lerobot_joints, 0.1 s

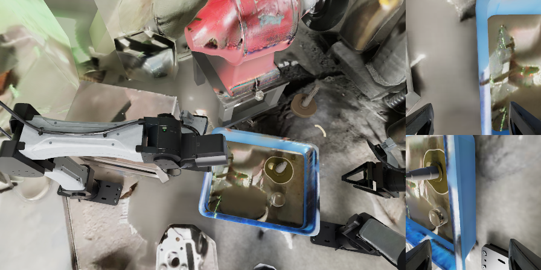R joints -28 67 47 -87 -34 -32, 138 -366 137, 5 61 -79, -1 -79 -61, 63. L joints -79 96 88 -70 -17 -77, 118 71 185, 34 -14 -93, -1 -99 14, 63. Camera -88 15 806, 40 7 -91, 18 -98 0
{"right_j1.pos": -28.1, "right_j2.pos": 67.1, "right_j3.pos": 47.3, "right_j4.pos": -87.2, "right_j5.pos": -34.3, "right_j6.pos": -32.1, "right_grip.pos": 65, "left_j1.pos": -78.5, "left_j2.pos": 95.8, "left_j3.pos": 88.3, "left_j4.pos": -70.5, "left_j5.pos": -17.5, "left_j6.pos": -77.3, "left_grip.pos": 64}

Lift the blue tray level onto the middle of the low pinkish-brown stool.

{"right_j1.pos": -30.1, "right_j2.pos": 65.5, "right_j3.pos": 42.9, "right_j4.pos": -85.9, "right_j5.pos": -39.8, "right_j6.pos": -34.5, "right_grip.pos": 64, "left_j1.pos": -83.7, "left_j2.pos": 98.1, "left_j3.pos": 85.7, "left_j4.pos": -67.4, "left_j5.pos": -20.1, "left_j6.pos": -83.9, "left_grip.pos": 63}
